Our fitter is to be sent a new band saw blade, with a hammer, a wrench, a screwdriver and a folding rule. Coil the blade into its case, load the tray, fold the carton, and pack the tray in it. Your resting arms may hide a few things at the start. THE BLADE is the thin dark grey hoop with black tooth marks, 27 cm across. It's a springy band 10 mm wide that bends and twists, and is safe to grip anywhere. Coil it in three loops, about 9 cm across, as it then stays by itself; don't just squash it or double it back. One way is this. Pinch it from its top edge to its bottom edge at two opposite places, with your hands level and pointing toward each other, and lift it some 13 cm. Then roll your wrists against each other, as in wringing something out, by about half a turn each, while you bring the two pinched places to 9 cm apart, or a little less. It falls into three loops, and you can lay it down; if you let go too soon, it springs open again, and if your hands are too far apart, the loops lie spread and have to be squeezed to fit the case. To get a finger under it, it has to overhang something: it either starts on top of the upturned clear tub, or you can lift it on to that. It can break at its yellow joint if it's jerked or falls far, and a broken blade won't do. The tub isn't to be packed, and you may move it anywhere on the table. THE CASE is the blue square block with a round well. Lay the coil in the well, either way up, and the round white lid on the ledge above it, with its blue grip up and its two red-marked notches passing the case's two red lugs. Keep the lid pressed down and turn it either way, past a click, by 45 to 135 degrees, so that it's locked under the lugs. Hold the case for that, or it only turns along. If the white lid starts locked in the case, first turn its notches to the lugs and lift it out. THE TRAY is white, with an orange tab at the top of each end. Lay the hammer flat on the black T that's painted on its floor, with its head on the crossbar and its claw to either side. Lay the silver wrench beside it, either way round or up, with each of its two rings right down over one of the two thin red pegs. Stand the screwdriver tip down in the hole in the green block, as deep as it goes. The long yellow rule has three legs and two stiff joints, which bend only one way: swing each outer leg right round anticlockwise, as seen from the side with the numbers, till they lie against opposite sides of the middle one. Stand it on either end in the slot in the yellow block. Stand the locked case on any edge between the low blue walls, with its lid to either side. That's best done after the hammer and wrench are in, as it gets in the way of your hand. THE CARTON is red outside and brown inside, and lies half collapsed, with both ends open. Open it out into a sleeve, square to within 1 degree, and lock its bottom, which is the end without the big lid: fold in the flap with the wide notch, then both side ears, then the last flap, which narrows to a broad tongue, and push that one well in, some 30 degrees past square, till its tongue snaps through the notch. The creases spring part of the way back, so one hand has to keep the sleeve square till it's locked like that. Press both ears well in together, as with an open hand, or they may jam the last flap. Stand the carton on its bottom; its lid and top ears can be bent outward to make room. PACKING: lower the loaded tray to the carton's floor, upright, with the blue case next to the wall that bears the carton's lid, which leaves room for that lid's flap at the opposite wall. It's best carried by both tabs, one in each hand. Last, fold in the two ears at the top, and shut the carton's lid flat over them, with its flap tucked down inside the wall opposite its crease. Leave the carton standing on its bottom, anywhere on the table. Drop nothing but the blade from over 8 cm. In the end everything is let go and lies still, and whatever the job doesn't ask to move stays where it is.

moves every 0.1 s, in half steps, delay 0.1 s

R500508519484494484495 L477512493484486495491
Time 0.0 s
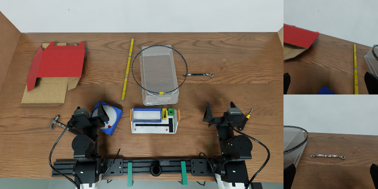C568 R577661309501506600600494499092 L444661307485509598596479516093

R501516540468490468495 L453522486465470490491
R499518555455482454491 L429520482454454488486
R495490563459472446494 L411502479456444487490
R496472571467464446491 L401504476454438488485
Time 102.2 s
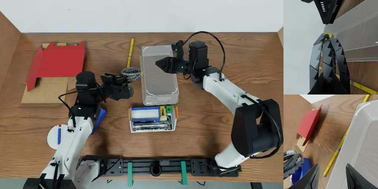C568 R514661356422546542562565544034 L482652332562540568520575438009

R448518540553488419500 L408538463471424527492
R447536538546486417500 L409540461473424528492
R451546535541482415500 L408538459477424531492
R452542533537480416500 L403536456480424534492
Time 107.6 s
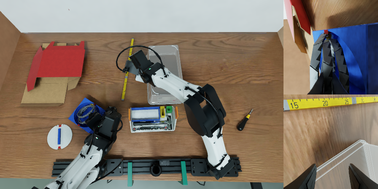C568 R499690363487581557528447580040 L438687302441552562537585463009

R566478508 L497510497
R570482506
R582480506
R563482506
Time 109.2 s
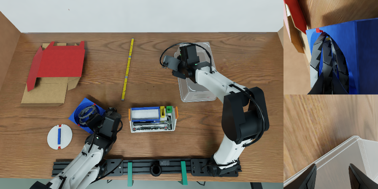C568 R544687368487580558530447580040 L437689302441553561537585461009

R561496501
R563498500501498502500
R581496503
R564496502
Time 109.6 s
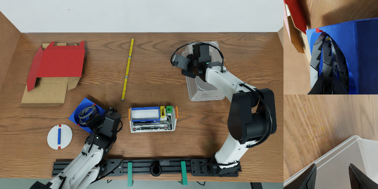C568 R555687369487580558530447579040 L437689302441553560537585461009

R561496501
R561496501
R580496501
R563498500
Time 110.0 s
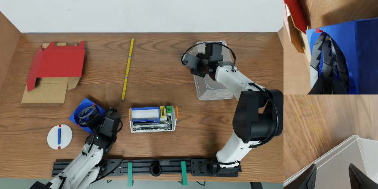C568 R566687370487580559531447579040 L437689302441553560537585461009

R561498501
R561498501
R578498506
R562496509
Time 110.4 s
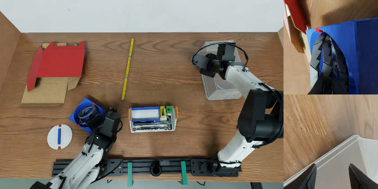C568 R577687369486580559530447579040 L437689302441553560537585461009

R561496513
R563500517
R580502520
R562506515
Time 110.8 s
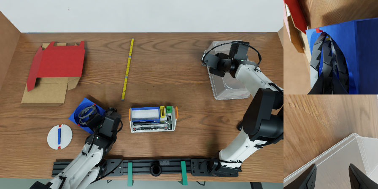C568 R588686370487580559531447579040 L437689302441553560537585461009

R561508513
R557508513
R566508514
R565510512
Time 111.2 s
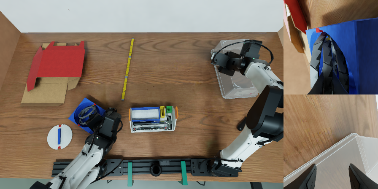C568 R599685371487579559531446579040 L437689302441553560537585461009

R542510511
R531510511
R528508510
R533508510
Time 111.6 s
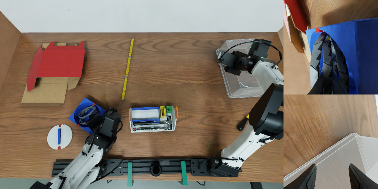C568 R605685371487579559530446579040 L437689302441553560537585461009

R533510510
R528510510
R526512508
R526512508
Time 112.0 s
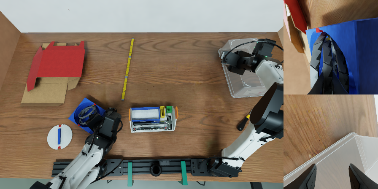C568 R609685372486579559530446579040 L437689302441553561537585461009

R528512508
R521514506
R516514505
R512514504
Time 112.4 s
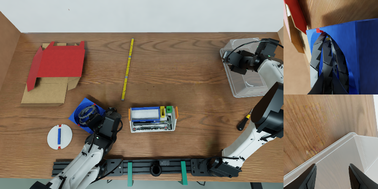C568 R611685372486579560529446579040 L437689302441553561537585461009

R510514505
R510514505
R510514505
R510514505
R510514505
R509512503
R507508502
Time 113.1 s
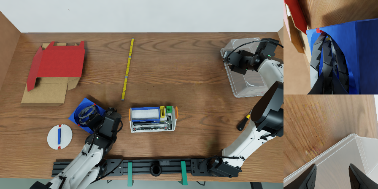C568 R612686373485579559530446579040 L437689302441553561537585462009

R504504501
R504502501
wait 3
R491476499 L500508500
R480450498 L500514500
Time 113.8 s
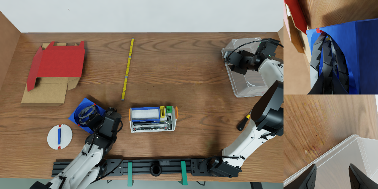C568 R612686373485580558530447580040 L437689302441553561537585462009

R469422496503506501500 L499516498500500500514
R463392497509510501500 L497516492498500501509
R468394466508530506500 L501510485496500501506
R472406442508546512500 L507504477
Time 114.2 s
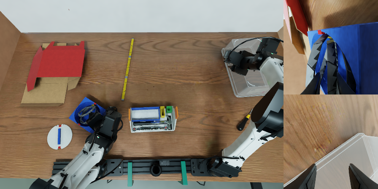C568 R611682369485582555535453581040 L438689303441553561538585463018

R483446404502564520500 L513496475
R493486384496576527500 L522486484
R498506374496584531500 L525476485508500497500
R504506372498588532500 L525466485509498497500
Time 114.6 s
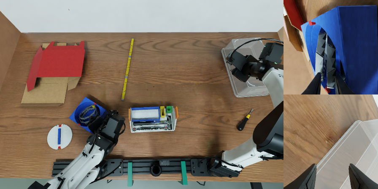C568 R608675355495581558560456567040 L439689298441555558536583458018

R512500372502592531500 L511448494513496496500
R515500373504592530500 L497436503515496495500
R513504374508592529500 L484430509511498496500
R513508374509592528500 L476432510
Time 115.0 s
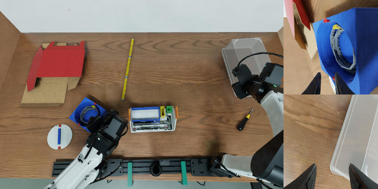C568 R609677334508583555589469534040 L440681297441554560539584463018

R513510374511592528500 L483460506496504506500
R513512374513592527500 L497486503489510506500
R510516372513592527500 L502506499487510506500
R510520370513592527500 L504508499491508503500
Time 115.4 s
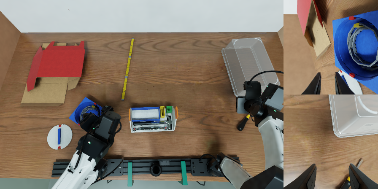C568 R612678314521583552598481490040 L437673298440552561540586467018

R510522372517590526500 L504508499492506503500
R510522372518590523500 L504508499494504502500
R509540413514568516500 L504508499494504502500
R510556453512544511500 L502508499494504502500
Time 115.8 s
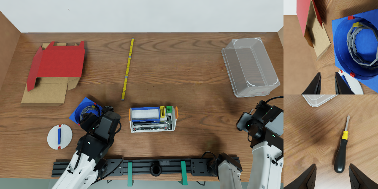C568 R614681294533583546584496446040 L437673298441552561539585466018

R504550480506524506500 L504508499494504502500
R495534485502512506500 L504508499494504502500
R494516494501506502500 L504508499494504502500
R496510495 L504508499494504502500
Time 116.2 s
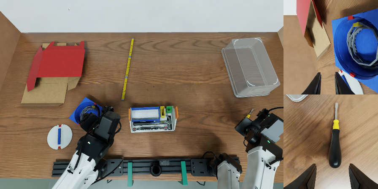C568 R615686290535583543576501436040 L437673298441552561539585466018

R496510495 L504508499494504502500
R496510495 L503506501494504502500
R496510495 L502506499494504502500
R496510495 L502506499
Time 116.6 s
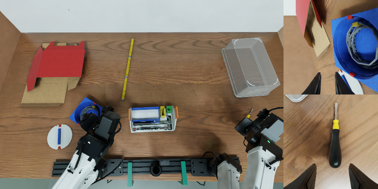C568 R615686290536583543576501435040 L438673298441552561539585465018

R497508497 L502504499
R499504498 L502504499
hold
hold
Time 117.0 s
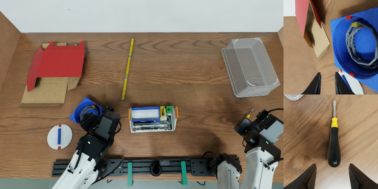C568 R615687289536583543575501434040 L438673298441553561538585464018

hold
hold
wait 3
R506526506500502500500 L493476504
R515552514 L484448508
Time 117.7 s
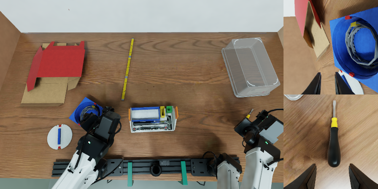C568 R615687290538582544575501434040 L438673298441553561538585462018

R512570511497504503500 L518420515495506478505
R505574503492504507500 L554408518491514461505
R502560499494504506500 L599424526489518436510
R503550501497502503500 L625452526484518421507
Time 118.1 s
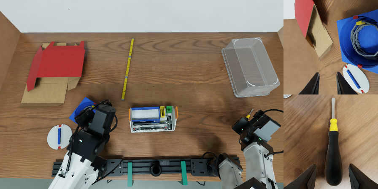C568 R618697293539581544574501433040 L440661299448562558543578455024

R499534498 L642484522477514411511
R496520495495502504500 L649498518471512406508
R497508499 L652506513465508406511
L652506508461506408507
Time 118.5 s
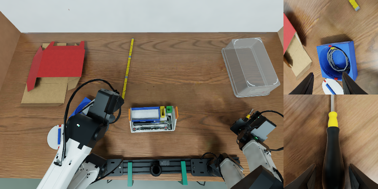C568 R618702293538582542573501432040 L459657303481584550564550441037

L652502507455502408510
L649496503451498409507
L647494504446494413511
L644492501444494415508
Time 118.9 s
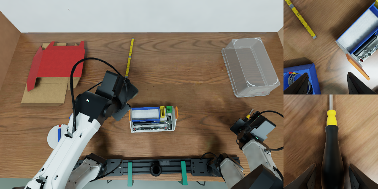C568 R618703292538583541573501432040 L480659306518594528574506433050

L642502502439492419510
R503496501 L638510503438492420507
R503496501 L632534505438490426509
R503496501 L622554500439490430506
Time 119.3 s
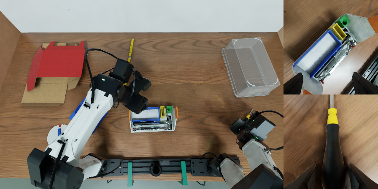C568 R618703292538583541573501432040 L500664308551586502569460440063

R503496501 L593566488446494446505
R503496501 L565576472449496462500
R503496501 L539544472467498475500
R503496503 L523516475478500484500
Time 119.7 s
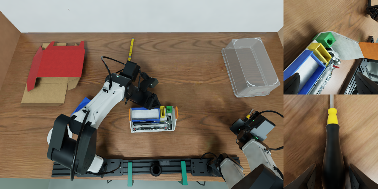C568 R618703292538583541573501432040 L513676311570570488559433455069

R503496503 L515498480486500490500
R503496503 L512498485491500492500
R503496501 L510500486492500494500
R503496501 L508502487492502494500
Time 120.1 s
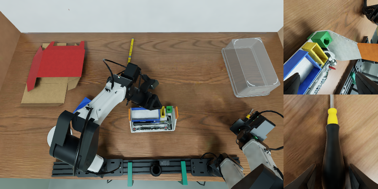C568 R618703292538583541573501432040 L515676309573567485557429458069

R501496504 L508502487494502494500
R501496504 L508502487494502494500
R503496503 L508502487494502496500
R503496503 L508502487494502496500
